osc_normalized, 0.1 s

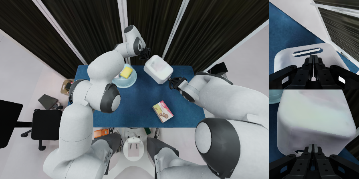R 594 -244 118, 70 49 -52, 70 -61 37, 1. L 768 -42 145, 9 -46 -88, 69 -62 39, 1. Camera 191 11 858, 35 4 -93, 11 -99 0

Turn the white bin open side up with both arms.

[-0.023, -0.022, 0.050, -0.023, -0.062, 0.014, 0.99, -0.018, -0.015, 0.044, -0.095, -0.006, -0.037, 0.99]
